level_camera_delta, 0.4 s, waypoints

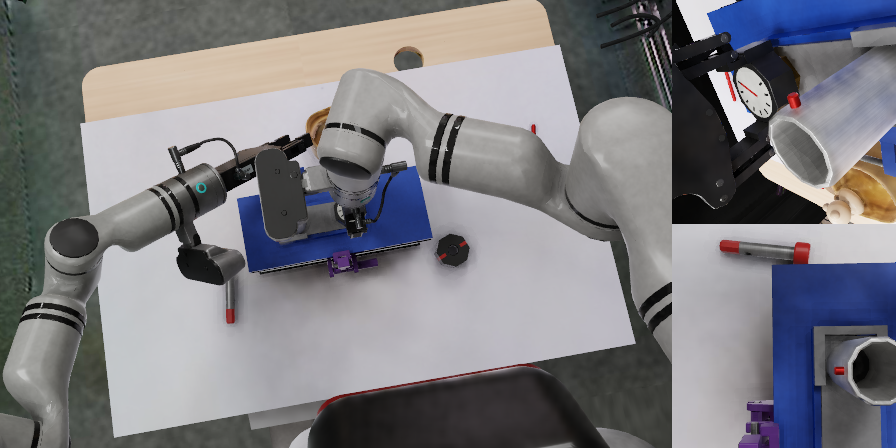R 19 845 174, 0 100 -1, -19 1 98, 42. L -61 828 261, 68 50 54, -68 71 18, 40. Camera 984, 0 98 18, 100 0 0

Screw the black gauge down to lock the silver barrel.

R500501500500534500458 L500500500500500500499
